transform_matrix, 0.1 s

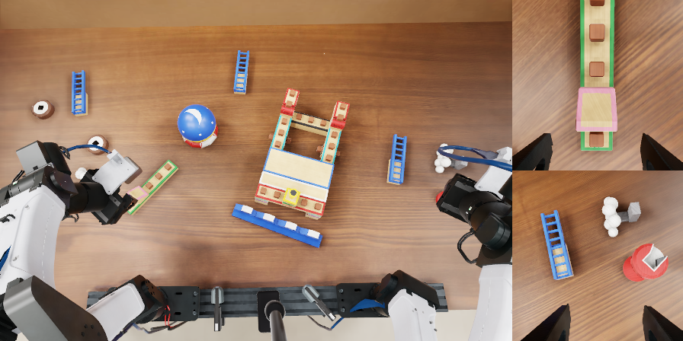R 201 -363 194, 51 -28 -82, -47 -88 1, 48. L 231 318 80, 25 -24 -94, -67 -75 1, 54. Camera 61 29 780, 30 -1 -95, -2 -100 0
right matrix: 0.724 -0.467 0.507 0.201 -0.375 -0.884 -0.278 -0.363 0.579 0.011 -0.815 0.194; gripper: 0.048
left matrix: 0.701 -0.667 0.253 0.231 -0.623 -0.745 -0.237 0.318 0.347 0.009 -0.938 0.080; gripper: 0.054

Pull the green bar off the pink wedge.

right matrix: 0.724 -0.466 0.508 0.201 -0.374 -0.884 -0.278 -0.363 0.579 0.011 -0.815 0.194; gripper: 0.047
left matrix: 0.714 -0.662 0.228 0.236 -0.617 -0.749 -0.242 0.307 0.331 0.032 -0.943 0.064; gripper: 0.055
